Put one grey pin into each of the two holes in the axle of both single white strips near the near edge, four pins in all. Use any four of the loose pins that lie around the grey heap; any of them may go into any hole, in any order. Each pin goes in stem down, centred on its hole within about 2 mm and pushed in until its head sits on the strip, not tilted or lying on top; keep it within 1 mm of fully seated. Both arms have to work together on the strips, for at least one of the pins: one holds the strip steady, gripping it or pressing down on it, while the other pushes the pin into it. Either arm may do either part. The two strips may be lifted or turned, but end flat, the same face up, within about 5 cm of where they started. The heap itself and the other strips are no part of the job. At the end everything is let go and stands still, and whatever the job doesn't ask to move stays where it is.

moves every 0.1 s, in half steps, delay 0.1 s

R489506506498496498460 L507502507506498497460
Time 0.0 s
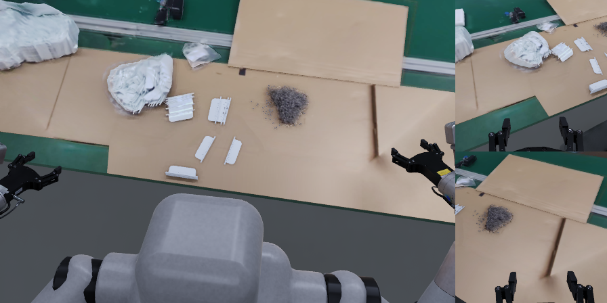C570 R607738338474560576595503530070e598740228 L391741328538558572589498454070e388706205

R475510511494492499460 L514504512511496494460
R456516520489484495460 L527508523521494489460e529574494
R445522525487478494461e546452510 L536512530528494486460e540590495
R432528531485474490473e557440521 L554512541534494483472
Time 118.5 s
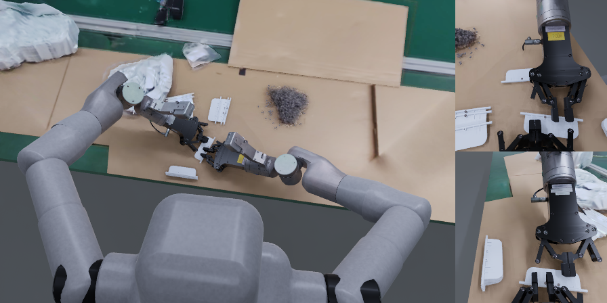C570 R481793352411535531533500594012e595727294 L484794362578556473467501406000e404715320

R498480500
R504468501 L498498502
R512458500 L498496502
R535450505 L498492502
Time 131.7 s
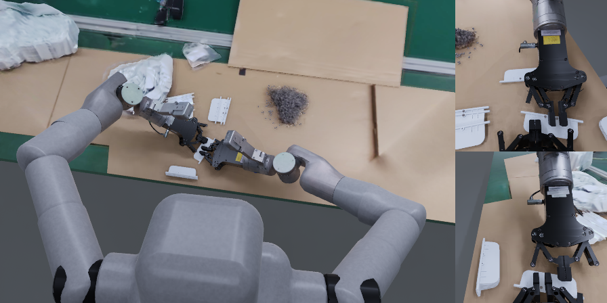C570 R480793354411534531533500595009e593731293 L484794362579555473467500405000e404713321

R500498498 L498504498
R502496498 L498504498
R502492498 L498504498
R502490500 L498504498
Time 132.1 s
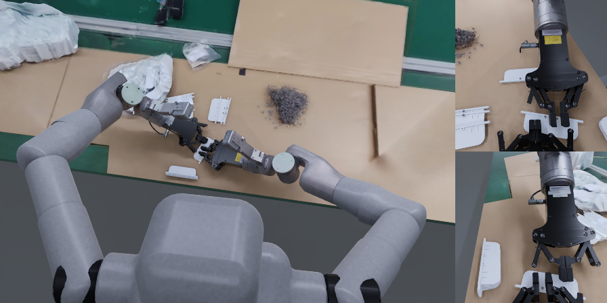C570 R479793353411534530532500595009e593730293 L484794362579555473467500405000e404713321

R503490504 L498504498
R503490506 L498504498
R501492506 L498504498
R501492504 L498504498
R501490504 L498504498
R501490506 L498504498
R501492506 L498504498
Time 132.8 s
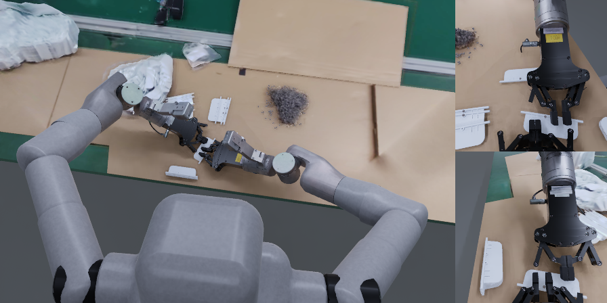C570 R480792353411535530532500595010e594730292 L484794362579555473467500405000e404713321

R500496502 L498504498
L498504498
L498504498
L498504498
L498504498
L498504498
R500498500 L498504498
R500496500 L498504498
R500494502
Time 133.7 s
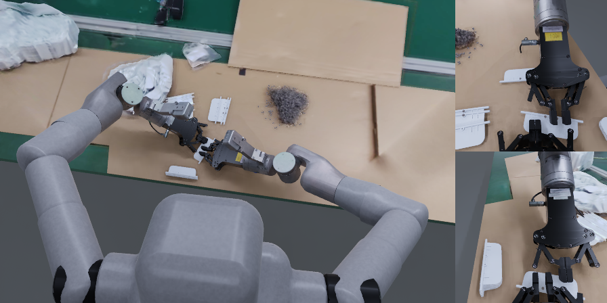C570 R480791353411534530532500595010e594730292 L484794362579555473467500405000e404712321

R500494502 L498502498
R500490500
R500488500
R506476499 L498500498
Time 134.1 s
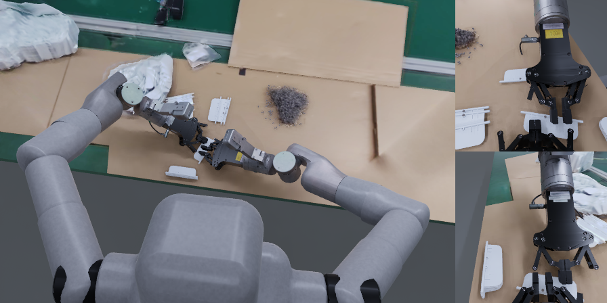C570 R480790353411534530532500595010e595728292 L484794362579556473467500405000e404712321

R512466496 L498498498
R529458492 L498494498
R545456488 L498490498
R547466488 L494476503
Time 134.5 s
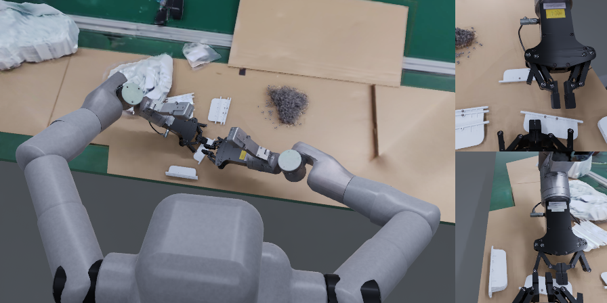C570 R485782352411534530532500595010e600725289 L483794361578556473467499406000e404711321

R541476489e532486468 L491462505
R531486490e523494473 L478452513502500498514
R523494491 L466448517502500498514
R511500492 L464456519502498498511
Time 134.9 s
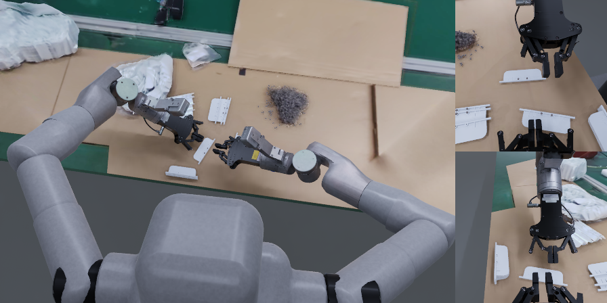C570 R491778350411534530532500595010e605722285 L478787362578557472467499406011e401708320

R504500497 L468464516
L476474513
L482480515
L493486509
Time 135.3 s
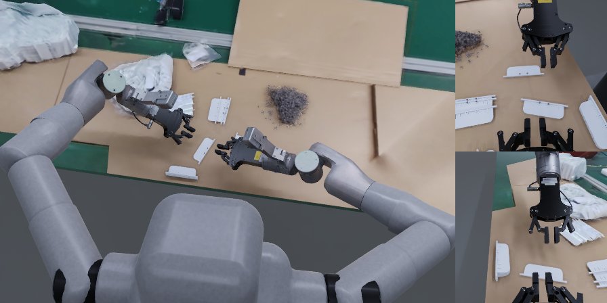C570 R491778350411534530532500595010e606721284 L473783364578557472467499406013e398706319

L499490506e503488504
L501490504e504490503
L501494504
L503492506
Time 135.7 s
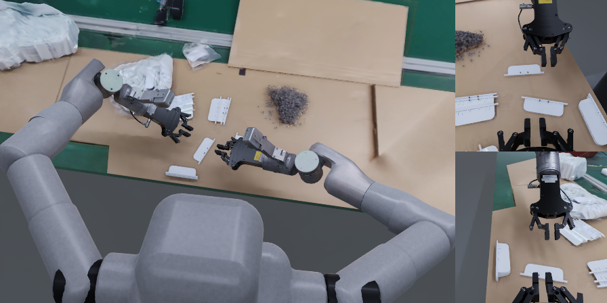C570 R491778350411534530532500595010e606721284 L472783365578556473467499405013e398705319

L503492504
L502494502
L502496502
hold
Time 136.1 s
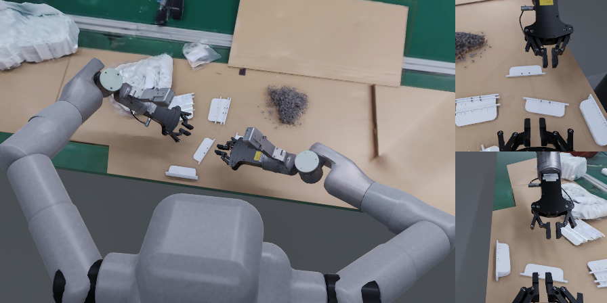C570 R491778350411534530532500595010e606721284 L472782365578556473468500405013e398704319

hold
hold
hold
hold
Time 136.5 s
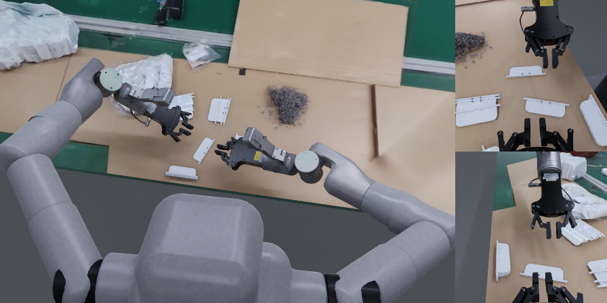C570 R491778350411534530532500595010e606721284 L473782365578556473468500405013e398704319

hold
hold
hold
hold
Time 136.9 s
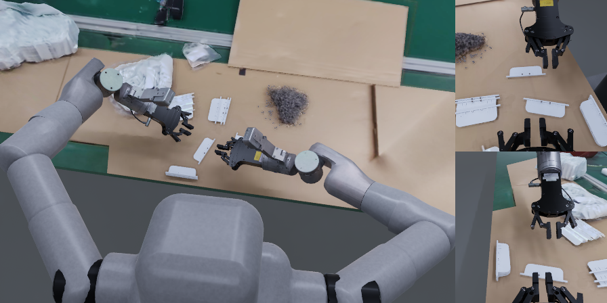C570 R491778350411534530532500595010e606721284 L473782365578556473468500405013e398704319

hold
hold
hold
hold
